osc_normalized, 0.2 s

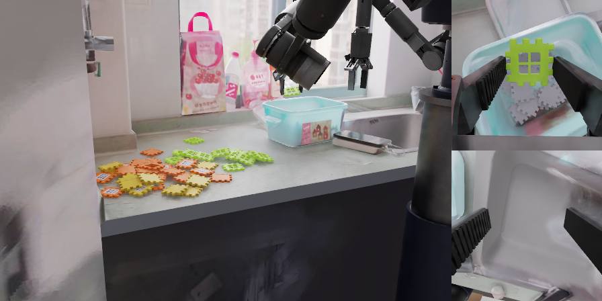R 466 -414 138, -1 4 -100, -4 -100 -4, 75. L 556 -142 159, 33 -41 -85, -65 -75 11, 54. Camera -306 1113 409, 65 -71 -29, -74 -67 0

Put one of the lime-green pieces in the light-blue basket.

[0.000, 0.000, 0.000, 0.000, 0.000, 0.000, -1.00, -0.060, -0.070, -0.479, 0.069, -0.101, -0.181, -0.02]
